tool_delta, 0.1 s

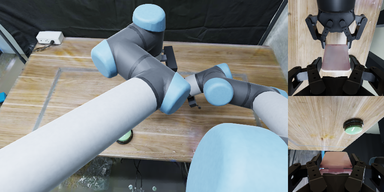R 31 631 379, -86 50 -8, 9 0 -100, 59. L 13 543 378, 0 100 0, 9 0 -100, 59. Camera 794, 0 84 54, 100 0 0

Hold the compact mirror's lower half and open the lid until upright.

R500500500500500500488 L504500499500496500488
